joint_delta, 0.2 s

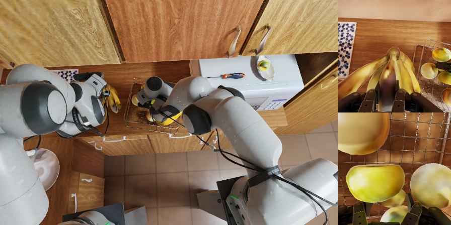R joints 17 95 7 -59 -34 169 -112, 634 -2 58, 26 10 -96, 32 93 18, 65. L joints -3 47 -7 -127 -16 198 15, 591 239 281, 39 -5 -92, -10 -100 1, 28. Camera 67 -4 1306, 34 -7 -94, -20 -98 0

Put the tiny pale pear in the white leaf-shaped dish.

R500500500500501500499460 L500500500500500500500501
